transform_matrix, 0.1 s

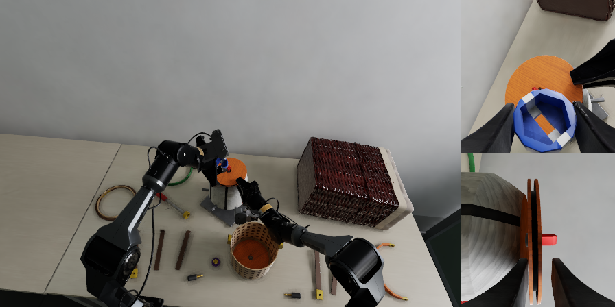R 388 13 235, 79 62 -1, 1 0 100, 18. L 385 82 345, 48 -49 -72, -86 -40 -31, 47. Camera -111 36 962, 66 2 -75, 6 -100 3
right matrix: -0.616 0.010 0.788 0.388 0.788 -0.002 0.616 0.013 0.008 1.000 -0.007 0.235; gripper: 0.018
left matrix: 0.133 -0.864 0.485 0.385 -0.775 -0.395 -0.493 0.082 0.618 -0.311 -0.722 0.345; gripper: 0.047

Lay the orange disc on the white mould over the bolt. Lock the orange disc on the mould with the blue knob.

right matrix: -0.604 0.050 0.795 0.370 0.796 -0.016 0.605 -0.009 0.043 0.999 -0.030 0.230; gripper: 0.017
left matrix: 0.151 -0.927 0.343 0.413 -0.674 -0.350 -0.650 0.062 0.723 -0.133 -0.678 0.311; gripper: 0.002
